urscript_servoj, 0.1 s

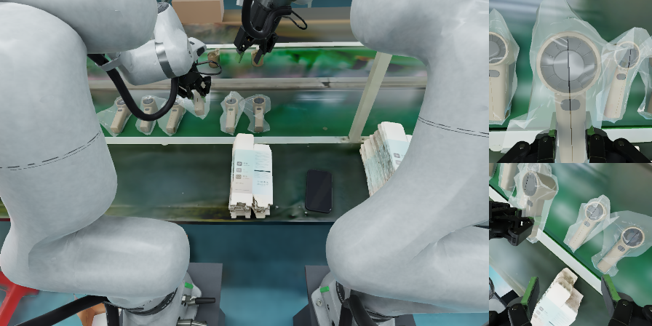R joints -6 31 25 -86 15 114 -23, 650 31 246, -12 43 -90, 54 -73 -42, 72. L joints -3 19 2 -123 -15 152 7, 619 209 116, 19 -11 -98, 9 -99 13, 27. Camera -110 5 717, 59 4 -80, 3 -100 -3
servoj([-0.1079, 0.5456, 0.4400, -1.4966, 0.2619, 1.9910, -0.3990]) # right
rq_move(40) # right
servoj([-0.0463, 0.3339, 0.0306, -2.1434, -0.2603, 2.6589, 0.1302]) # left
rq_move(173) # left

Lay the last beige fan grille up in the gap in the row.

servoj([-0.1048, 0.5332, 0.4406, -1.5050, 0.2490, 1.9955, -0.4116]) # right
rq_move(42) # right
servoj([-0.0874, 0.4237, 0.0732, -2.0354, -0.1537, 2.5714, 0.0872]) # left
rq_move(255) # left
